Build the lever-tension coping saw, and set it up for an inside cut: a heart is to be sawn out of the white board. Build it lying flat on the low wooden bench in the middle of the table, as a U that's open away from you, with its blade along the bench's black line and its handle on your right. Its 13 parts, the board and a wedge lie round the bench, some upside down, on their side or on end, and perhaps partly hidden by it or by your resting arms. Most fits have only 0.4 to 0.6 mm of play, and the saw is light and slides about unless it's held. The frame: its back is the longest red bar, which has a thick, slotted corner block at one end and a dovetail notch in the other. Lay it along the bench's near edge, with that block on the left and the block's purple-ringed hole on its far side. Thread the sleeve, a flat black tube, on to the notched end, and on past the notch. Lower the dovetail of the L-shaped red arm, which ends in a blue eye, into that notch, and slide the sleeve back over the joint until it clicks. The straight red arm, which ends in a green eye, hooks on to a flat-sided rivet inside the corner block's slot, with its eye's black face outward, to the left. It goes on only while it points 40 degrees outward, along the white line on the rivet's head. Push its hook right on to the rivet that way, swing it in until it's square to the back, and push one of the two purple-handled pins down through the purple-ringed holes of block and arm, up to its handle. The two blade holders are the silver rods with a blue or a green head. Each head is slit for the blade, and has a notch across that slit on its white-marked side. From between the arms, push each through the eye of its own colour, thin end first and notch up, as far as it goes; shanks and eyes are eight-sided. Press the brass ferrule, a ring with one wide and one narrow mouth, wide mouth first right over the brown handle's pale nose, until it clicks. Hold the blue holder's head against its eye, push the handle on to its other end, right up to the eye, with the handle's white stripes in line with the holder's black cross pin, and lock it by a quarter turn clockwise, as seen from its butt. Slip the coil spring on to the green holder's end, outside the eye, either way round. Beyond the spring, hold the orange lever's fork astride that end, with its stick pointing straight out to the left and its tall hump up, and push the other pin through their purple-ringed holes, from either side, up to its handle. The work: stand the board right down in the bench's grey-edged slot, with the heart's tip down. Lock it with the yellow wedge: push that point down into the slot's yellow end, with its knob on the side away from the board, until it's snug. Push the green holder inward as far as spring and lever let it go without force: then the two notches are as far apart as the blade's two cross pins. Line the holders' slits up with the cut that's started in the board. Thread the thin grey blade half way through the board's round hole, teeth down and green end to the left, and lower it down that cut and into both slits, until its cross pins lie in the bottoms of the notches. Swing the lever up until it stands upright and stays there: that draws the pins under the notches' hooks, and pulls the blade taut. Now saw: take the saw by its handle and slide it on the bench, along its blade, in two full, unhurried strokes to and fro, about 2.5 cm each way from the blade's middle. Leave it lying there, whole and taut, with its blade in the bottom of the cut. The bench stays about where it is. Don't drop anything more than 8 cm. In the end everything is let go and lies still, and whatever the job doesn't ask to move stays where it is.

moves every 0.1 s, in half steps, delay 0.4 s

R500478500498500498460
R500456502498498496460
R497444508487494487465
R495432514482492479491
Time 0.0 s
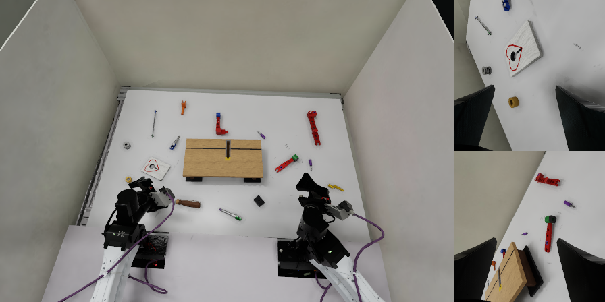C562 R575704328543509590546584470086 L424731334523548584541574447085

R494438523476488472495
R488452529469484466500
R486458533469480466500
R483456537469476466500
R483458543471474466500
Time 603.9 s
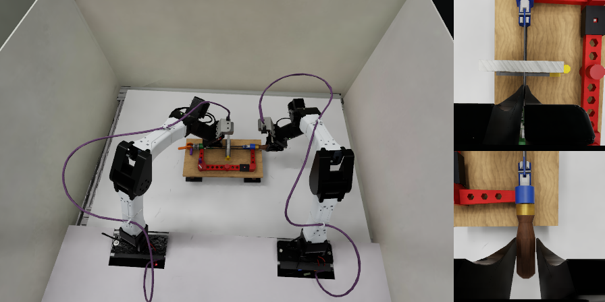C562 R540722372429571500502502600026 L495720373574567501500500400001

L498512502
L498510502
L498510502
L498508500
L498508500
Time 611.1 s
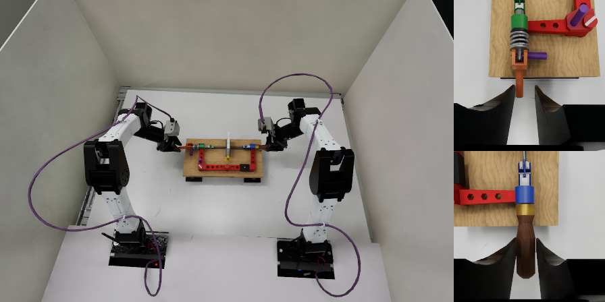C562 R540722372429571500502502600026 L453722372584555498498500400026

L503508516
L503506514
L503506512
L503506510502498502495
L503506510502498502495
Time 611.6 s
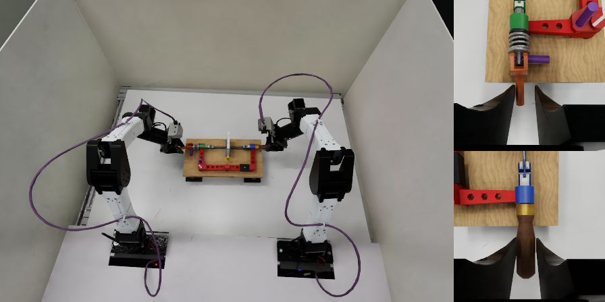C562 R540722372429571500502502600026 L455725372584555499498500400026

L501506508502498502495
L498504506500498502495
L498504502500500502495
L498504502500500502495
L498504500500500502495
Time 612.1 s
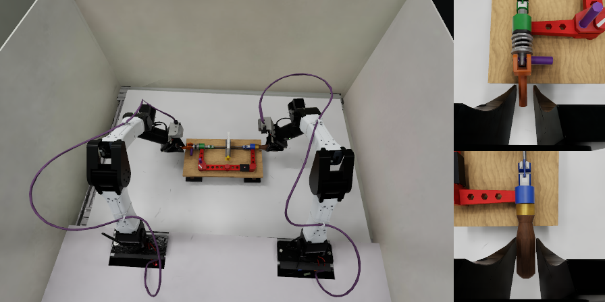C562 R540722372429571500502502600026 L455725373584555500499501400022

L498504500500500502495
L498504500500500502495
L498504500498500502495
L498504498498500502495
L498504498498500502495
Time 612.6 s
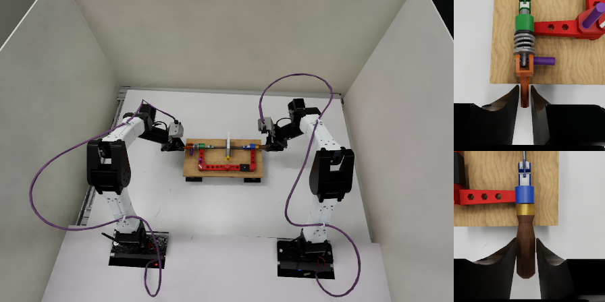C562 R540722372429571500502502600026 L455725373584555501499502400014

L498502500498500502495
L498504500498500502495
L498502500500500502509
L496500500
L496494498
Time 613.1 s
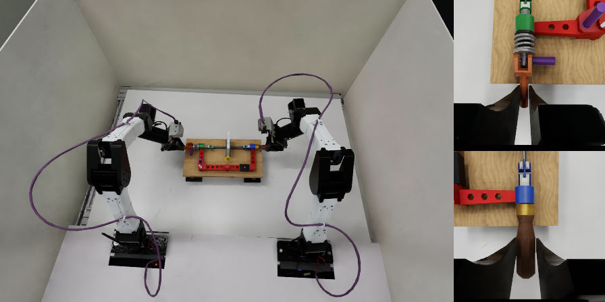C562 R540722372429571500502502600026 L455725373584555501499502400010

L496490498
L496484498
L494478498
L496472498
L498466500
L498462502
L498458502
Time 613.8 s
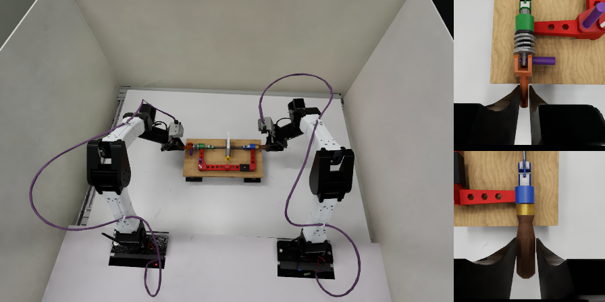C562 R540722372429571500502502600026 L455725373584555500499502400011

L500456502
L500452502
L502450504506500496500
L504446506508500493500
L508446505508500493500
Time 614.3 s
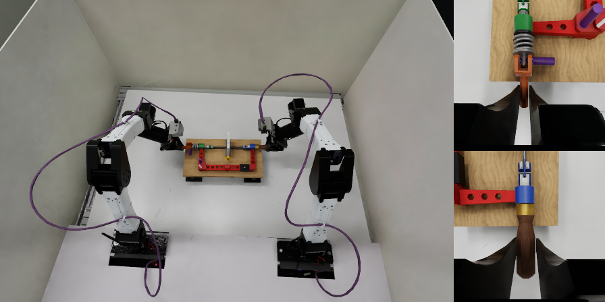C562 R540722372429571500502502600026 L454724373582557499500499400011

L510446505508500493500
L512448505508500493500
L512450505508500493500
L512454503508500493500
L512456503507500491500
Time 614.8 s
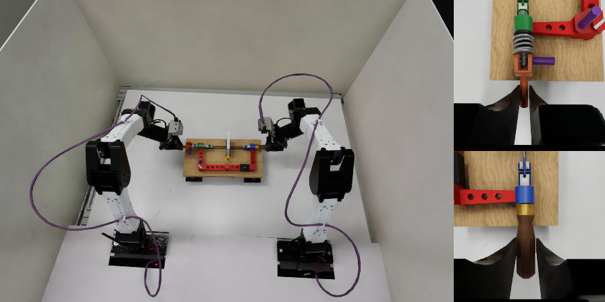C562 R540722372429571500502502600026 L454722372582558499500498400011

L512456503507500491500
L512456505507500491500
L512458505507502491500
L510460505507502491500
L510470503505502492500
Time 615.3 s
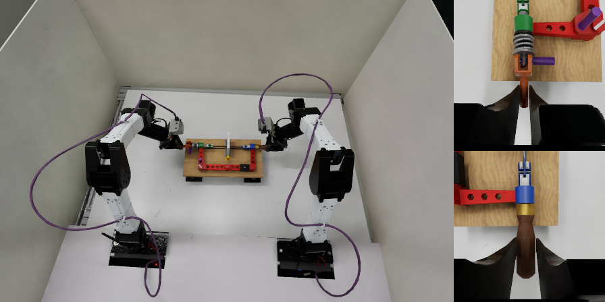C562 R540722372429571500502502600026 L454721373581559499500498400011

L506484502503500492500
L506492500501500492500
L504498502500500494500
hold
hold
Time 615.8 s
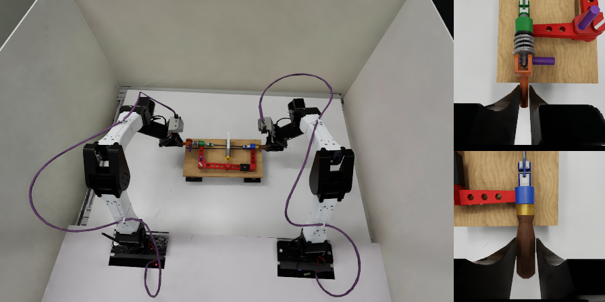C562 R540722372429571500502502600026 L455716373581558500499501400011

hold
hold
hold
hold
hold
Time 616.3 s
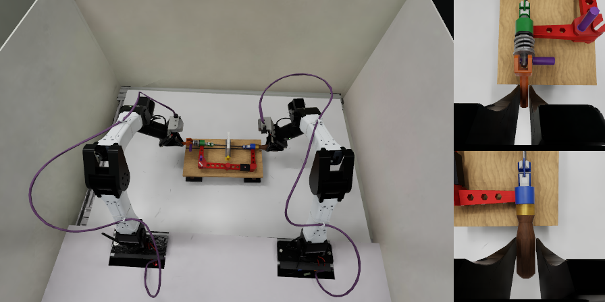C562 R540722372429571500502502600026 L456716373582557500499501400011

hold
hold
hold
L500504500500500498490
hold
hold
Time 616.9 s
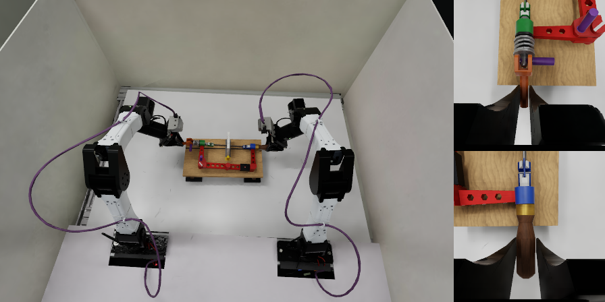C562 R540722372429571500502502600026 L456715373583556500499501400011

L502504500
L502504498
L498508500498500504490
L496512500499500508490
L494516500499498512490
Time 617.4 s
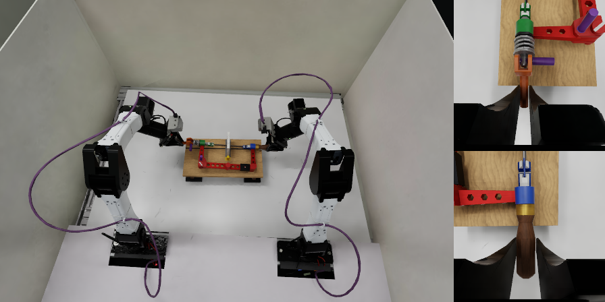C562 R540722372429571500502502600026 L456715373583555501499502400010

L492520501499498516490
L490524501499498520490
L490528499498498524490
L488532497498498528490
L488534497498498532491
L486534495498498534490
L486534495498498534491
L486532495498496534490
L486532495498496534490
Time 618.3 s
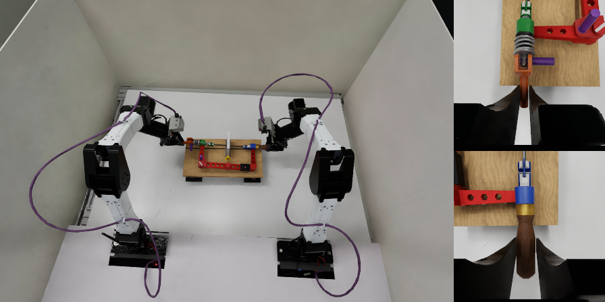C562 R540722372429571500502502600026 L456716374582558501499503400010

L486530495498496534490
L486528495500498532490
L488526495500498530490
L490524495500498528490
L489520493500498526490
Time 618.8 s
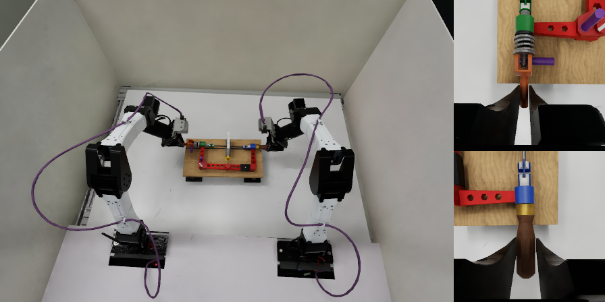C562 R540722372429571500502502600026 L456720374575567501499502400010

L491518493500498524490
L491516493501498520490
L491514493501498518490
L492512495501500516490
L492508495501500516490
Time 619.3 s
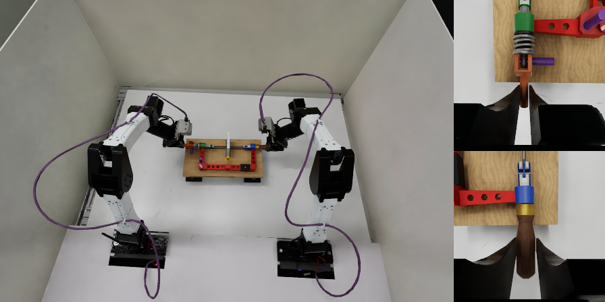C562 R540722372429571500502502600026 L456722374569572501499502400010

L490506495501500516490
L490504497501498512491
L490502497501498510491
L490504499500498506491
L490504499
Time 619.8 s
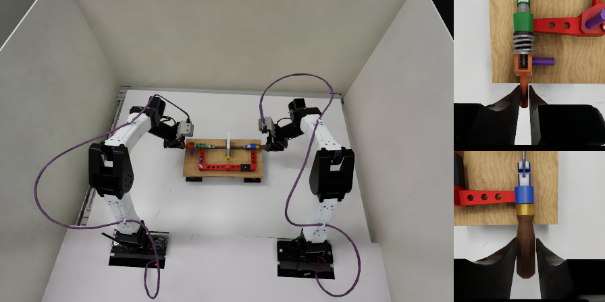C562 R540722372429571500503502600026 L456723373567574501499502400010

L492504499
L492504501
L492504501
L492504501
L492504501
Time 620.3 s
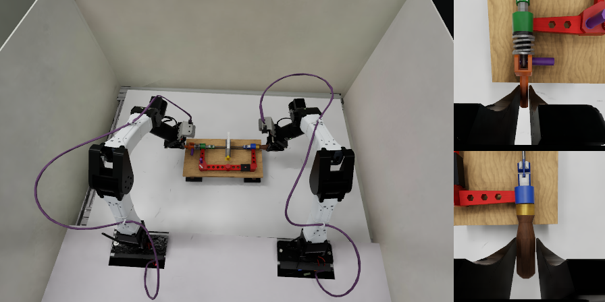C562 R540722372429571500503502600026 L456723373565576502499503400010

L494502500
L494502500
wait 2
L486506495495496514491
L473512490492494527491
L471508488491494537491
L469506490491494545491
L469502490492494553491
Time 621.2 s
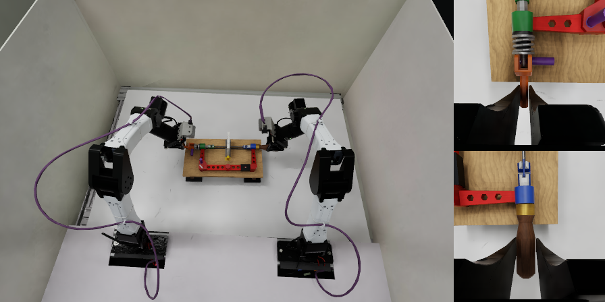C562 R540722372429571500503502600026 L456723373564577502499503400010

L469500490492494555491
L469500490492494555491
L471500490492494555491
L469502492490494553491
L471504492488494553491
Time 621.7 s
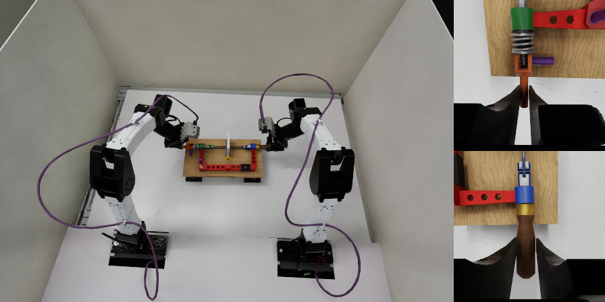C562 R540722372429571500503502600026 L454722373551586503500503400010

L469502492488494553491
L471500492490494555491
L471500492490496555491
L473498490492496555491
L477502494491498549491
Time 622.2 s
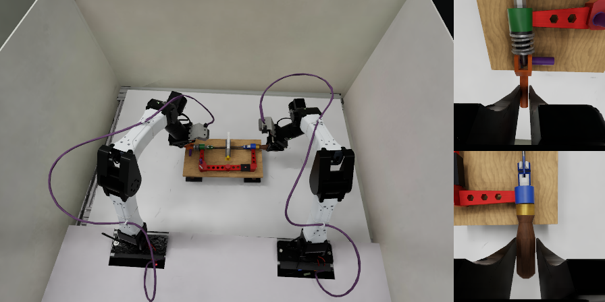C562 R540722372429571500503502600026 L455719372528596503499504400010

L482504495493498541491
L486504497492498533491
L488504497494498525491
L492506501495500520491
L498508502495502516491
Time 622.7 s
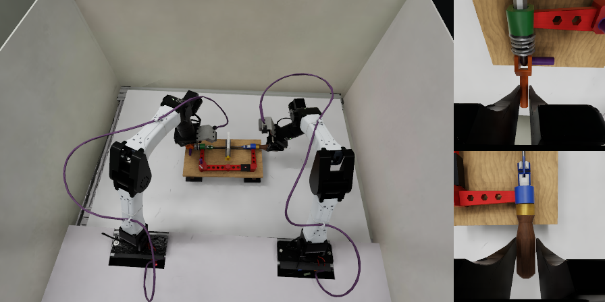C562 R540722372429571500502502600026 L456717373505600503499503400010

L500508504495502514491
L500508502495502512491
L500508500495500510491
L498510500497500508491
L498510500497500508491
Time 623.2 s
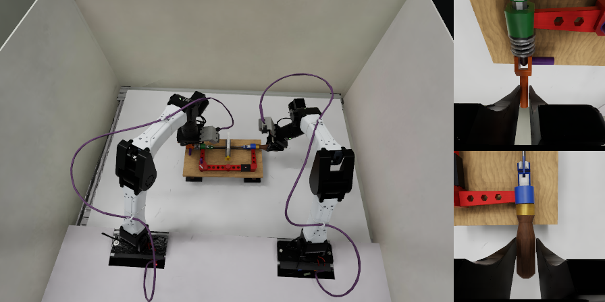C562 R540722372429571500502502600026 L456717373497600503498503400010

L498510500497500508491
L498510500497500508491
L498510500496500506491
L498508500496500504491
L498506500
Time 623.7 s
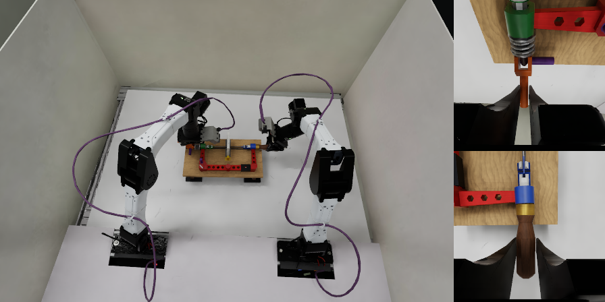C562 R540722372429571500502502600026 L456716373495600503498503400010

L498504500
L498504500
L498504500
L498504500
L498504500
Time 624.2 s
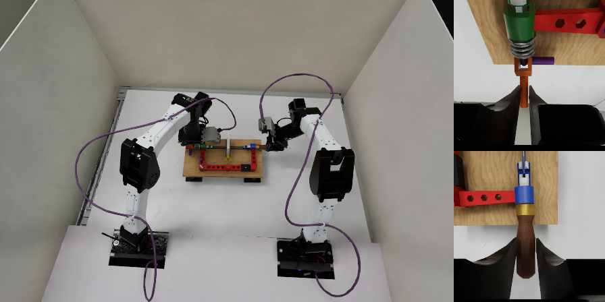C562 R540722372429571500502502600026 L456717373492600502498502400010

L498504500
L498504500
L498504500
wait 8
L500502498498500500509
L502502498
L516506503499504488500
L533504508502506476500
L539498507503506464500
L543496507503508452500
L545486507504508442500
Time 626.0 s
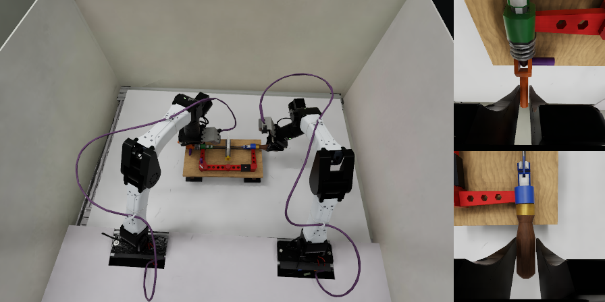C562 R540722372429571500502502600026 L456719373490600501498500400011

L549470507507508435500
L551456506511508433500
L551452508513510433500
L551448508513510433500
L551446510515510431500
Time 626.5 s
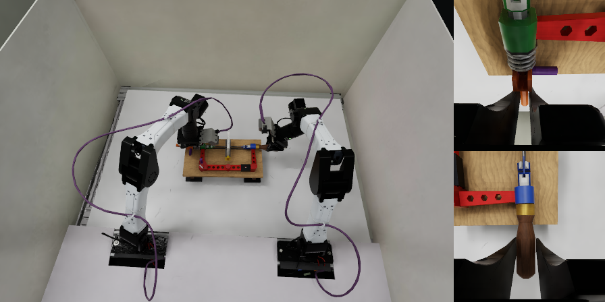C562 R540722372429571500502502600026 L455723373502600497499497400011

L551442510515510431500
L549438511517510431500
L549432511517510433500
L547430511519510432500
L547428509519510432500
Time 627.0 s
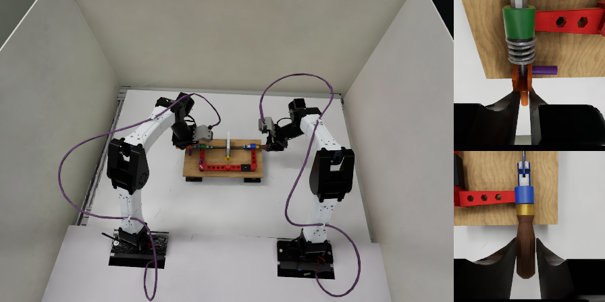C562 R540722372429571500502502600026 L455724372526597496500496400011

L545426509521510432500
L543424509521508432500
L539424507521508434500
L533426508520506442500
L527428506518506451500
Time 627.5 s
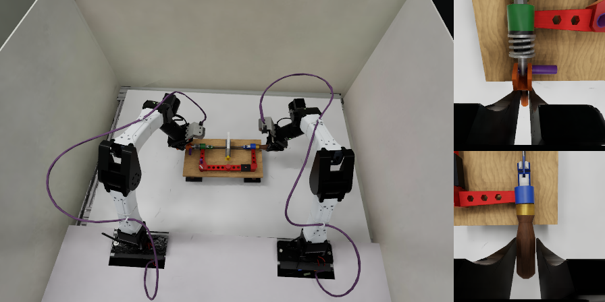C562 R540722372429571500502502600026 L455724372549587496500495400011

L523430506519504459500
L518434505518504465500
L512438505518502469500
L512436505518502475500
L512438505518502477500
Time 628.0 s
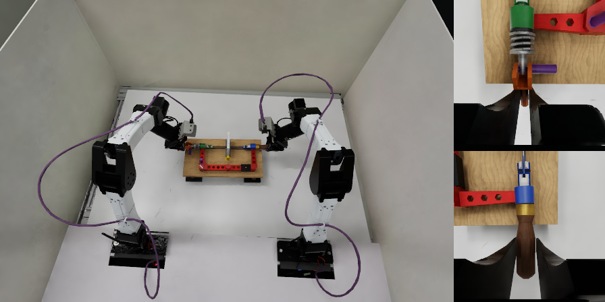C562 R540722372429571500502502600026 L456724372564577497500495400011

L512436505519502481500
L512436505519502481500
L512436505517502481500
L512436505517502481500
L512440505515502483500
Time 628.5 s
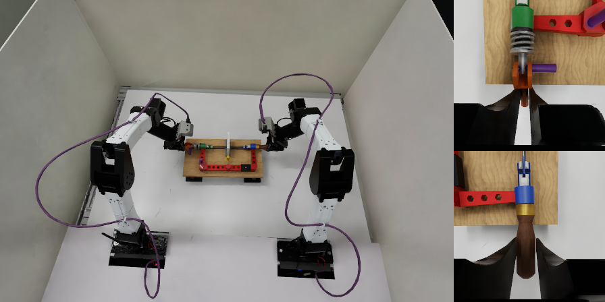C562 R540722372429571500502502600026 L456724372569572497500496400011

L512452503513502485500
L510472503507502489500
L510488501504502494500
L510498501
L510498501
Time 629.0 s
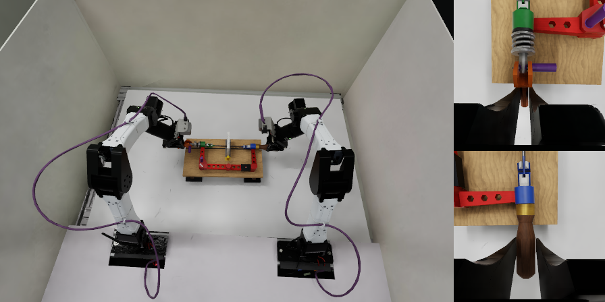C562 R540722372429571500502502600026 L456718373573569501500502400011

L510498501
L510500501
L508500501
L506498502
L506500504
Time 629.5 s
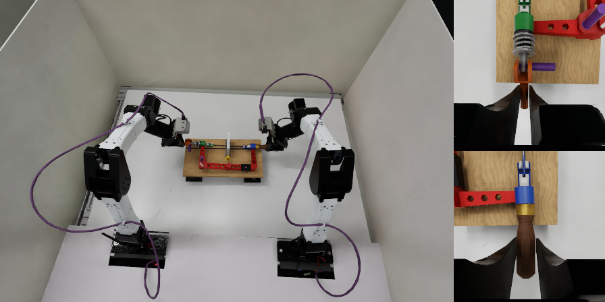C562 R540722372429571500502502600026 L456717373574568502500503400011

L506500502
L506500502
L506500502
L504500500
L504500502
L504500500
hold
hold
hold
L502500500498500498490
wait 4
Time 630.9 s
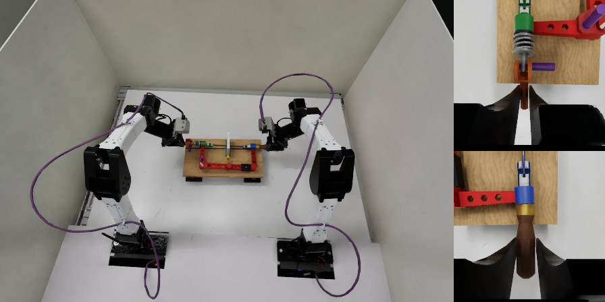C562 R540722372429571500502502600026 L457716373574567502500503400011

L498504502498500502491
L496508502498498506491
L494512504499498510491
L492514505501498516491
L490518505499498520491
L490522505500498524491
L488524505500498528491
L484528505500498530491
L482530505500496532491
L478532508500496534491
L478532508500496534491
